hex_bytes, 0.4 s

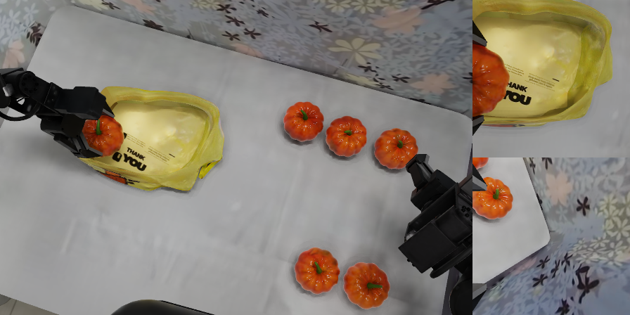R 365 676 144, 47 71 52, 74 0 -67, 95. L -271 771 254, 41 91 -10, -20 -1 -98, 76. Camera 850, 0 97 26, 100 0 0

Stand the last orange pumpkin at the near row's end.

80080080080080080019DC9B9FE8E67A57FE8BD870
